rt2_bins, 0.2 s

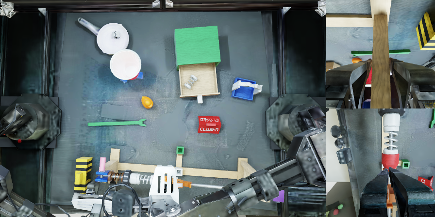R -176 -1 224, 1 21 -98, 100 -4 0, 0. L -168 172 98, 66 -3 -75, 5 100 0, 24. Camera -9 -22 846, 7 2 -100, 1 -100 -2

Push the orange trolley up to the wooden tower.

0 128 128 128 128 128 128 255 128 128 128 128 128 128 255
